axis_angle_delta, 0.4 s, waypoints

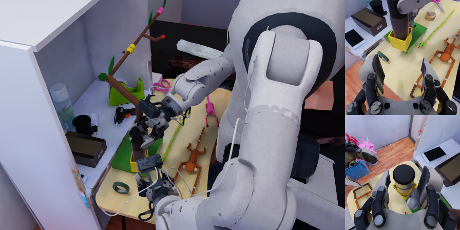R 365 200 207, 49 77 -40, 85 -53 3, 56. L 297 274 152, 60 -72 -34, -77 -64 -1, 75. Camera 53 802 957, 22 -69 -69, -95 -30 0

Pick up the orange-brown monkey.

right position: -1.8 -2.7 1.3; gripper: 5.6
left position: 0.0 0.0 0.0; gripper: 7.6
